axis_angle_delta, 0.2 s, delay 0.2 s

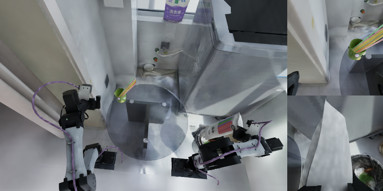R 206 -513 212, 83 1 -56, -19 -93 -31, 16. L 269 321 311, 82 -2 -57, -2 -100 1, 90. Camera -127 15 1026, 52 2 -86, 9 -100 3

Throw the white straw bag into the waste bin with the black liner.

right position: -0.6 -1.9 -5.4; rotation: -0.79 -0.09 -0.61 4.9; gripper: 1.1
left position: 0.0 0.0 0.0
